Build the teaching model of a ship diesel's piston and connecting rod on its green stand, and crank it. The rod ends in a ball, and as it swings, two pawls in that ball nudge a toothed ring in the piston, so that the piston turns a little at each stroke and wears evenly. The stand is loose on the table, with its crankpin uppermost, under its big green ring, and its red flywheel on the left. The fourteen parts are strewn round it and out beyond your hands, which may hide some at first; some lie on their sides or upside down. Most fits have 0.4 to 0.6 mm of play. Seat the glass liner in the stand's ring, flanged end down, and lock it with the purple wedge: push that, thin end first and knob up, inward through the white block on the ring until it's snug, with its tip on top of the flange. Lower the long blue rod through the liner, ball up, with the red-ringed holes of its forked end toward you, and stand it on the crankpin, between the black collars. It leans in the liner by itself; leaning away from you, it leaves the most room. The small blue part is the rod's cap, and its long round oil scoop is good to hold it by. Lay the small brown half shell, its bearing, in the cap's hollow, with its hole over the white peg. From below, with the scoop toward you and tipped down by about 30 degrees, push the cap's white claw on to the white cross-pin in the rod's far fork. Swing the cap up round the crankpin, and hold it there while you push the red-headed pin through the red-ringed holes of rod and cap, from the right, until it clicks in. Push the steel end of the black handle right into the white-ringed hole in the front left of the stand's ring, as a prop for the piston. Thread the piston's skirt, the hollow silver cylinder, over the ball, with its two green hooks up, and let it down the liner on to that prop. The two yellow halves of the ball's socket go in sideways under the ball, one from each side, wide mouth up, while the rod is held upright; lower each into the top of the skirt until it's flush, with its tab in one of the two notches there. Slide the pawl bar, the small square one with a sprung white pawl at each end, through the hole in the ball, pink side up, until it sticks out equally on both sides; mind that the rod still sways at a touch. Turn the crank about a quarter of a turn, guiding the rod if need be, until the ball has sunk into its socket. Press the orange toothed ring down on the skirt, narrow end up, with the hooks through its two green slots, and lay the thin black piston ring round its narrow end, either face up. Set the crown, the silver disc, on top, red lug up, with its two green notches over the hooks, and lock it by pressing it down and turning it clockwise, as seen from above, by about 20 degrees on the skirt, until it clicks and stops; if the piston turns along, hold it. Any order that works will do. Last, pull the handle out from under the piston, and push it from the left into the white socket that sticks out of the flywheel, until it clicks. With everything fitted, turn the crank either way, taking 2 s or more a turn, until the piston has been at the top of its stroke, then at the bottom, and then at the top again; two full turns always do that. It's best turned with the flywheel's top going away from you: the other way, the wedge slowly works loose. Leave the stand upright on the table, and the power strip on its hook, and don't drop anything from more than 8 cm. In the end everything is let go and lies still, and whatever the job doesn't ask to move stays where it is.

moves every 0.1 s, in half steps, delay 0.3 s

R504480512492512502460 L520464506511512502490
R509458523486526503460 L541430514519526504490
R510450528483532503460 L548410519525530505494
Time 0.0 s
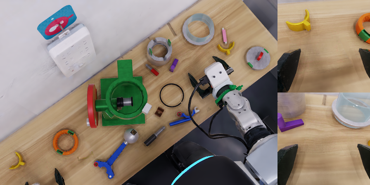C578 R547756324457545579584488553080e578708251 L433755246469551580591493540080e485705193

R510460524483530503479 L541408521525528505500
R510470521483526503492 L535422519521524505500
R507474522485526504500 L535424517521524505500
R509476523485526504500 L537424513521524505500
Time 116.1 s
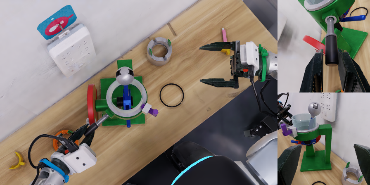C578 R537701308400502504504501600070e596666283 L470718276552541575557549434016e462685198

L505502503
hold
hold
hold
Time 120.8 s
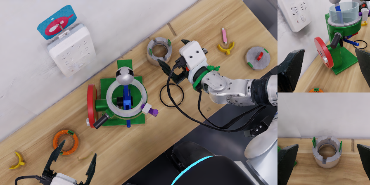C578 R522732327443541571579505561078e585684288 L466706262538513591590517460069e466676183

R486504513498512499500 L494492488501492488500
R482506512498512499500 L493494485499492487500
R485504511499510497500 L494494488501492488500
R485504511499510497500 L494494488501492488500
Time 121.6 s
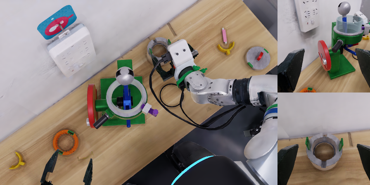C578 R519738331459547578589501546078e578690289 L464703258529504596596503471069e468673180

R488488504 L501504496
R486488503 L499504494
R484488501 L498504496
R484488501 L498506496
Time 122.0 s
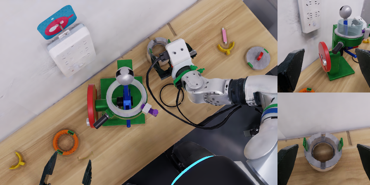C578 R519739332462548579590500543078e576691289 L464702258527502596596500473069e469673180

R490492500 L499504497
R493494500 L499504497
R494496498 L499504497
R496498499
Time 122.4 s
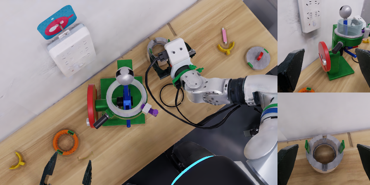C578 R518739332462548579590500543078e575691289 L464702257527502596596500473069e469673179

hold
hold
hold
R494514508
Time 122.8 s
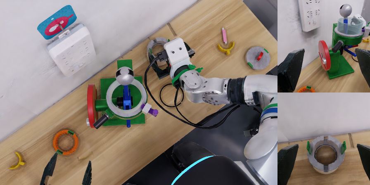C578 R517738332461547579590501544078e575691289 L463702257527503596596500473069e469672179

R490530518
R492538526
R500536529
R500528524
R501522520
R503512514
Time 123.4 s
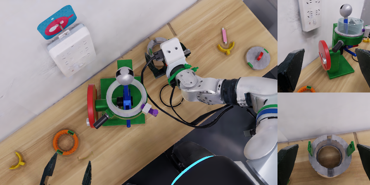C578 R515743334461548578590502544078e571694289 L463702257527503596596500473069e469672179

R504504508
R502500504501500498472
R501500503500498500472
R502500501500498500484
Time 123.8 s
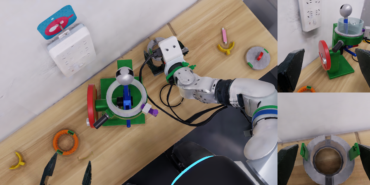C578 R515747336461548579590501543078e568696288 L463702257527503596596500473069e469672179

R502500501500498500489
R502500501501500498489
R502500501500500500489
R502480501
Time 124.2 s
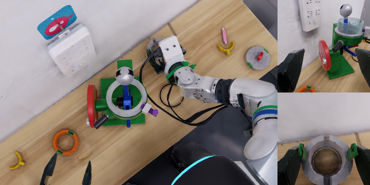C578 R515747337461548579590501544063e569696288 L463702257527503596596500473070e469673179

R502460501
R497444498
R489438495
R489456498
R491476499
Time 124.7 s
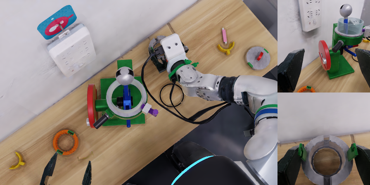C578 R516743337461548579590499544063e571694289 L463702257527503596596500473070e469673179

R493490500
R493490503
R495490504
R495490504
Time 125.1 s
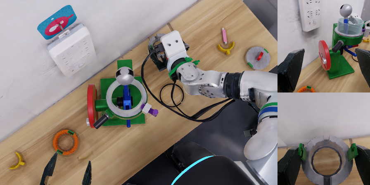C578 R516738336461549578589500545063e573691291 L463702257527503596596500473070e469673179

R496492502
R498494503
hold
hold
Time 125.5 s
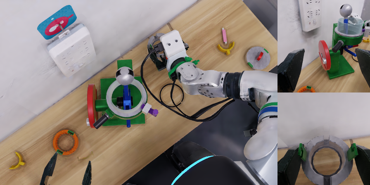C578 R515737336461548578589501545063e573691291 L463702257527503596596500473070e469673179

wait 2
R495474487501486498490
R489446473501470498490
R482430459500458500490
R478428451496454502490
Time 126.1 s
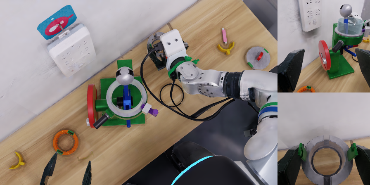C578 R515736337460548578589501545063e574690291 L463702257527503596596500473070e469673179

R478428451496454502490
R479426454497456501490
R477426452496456502490
R479424456497456501490
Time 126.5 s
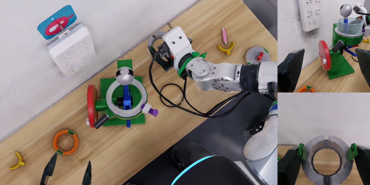C578 R514724332444547568577499564063e581680293 L463702257527503596596500473070e469673179

R481416460497454501490
R482410466497456501490
R484404474496458499490
R483398476493458500490
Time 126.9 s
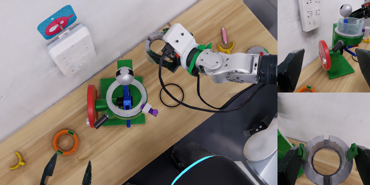C578 R511710326428547551557499582063e586668293 L463702257527503596596500473070e469673179

R482402480494458498490
R486408485496460499490
R480426479496460499490
R480440479498462496490
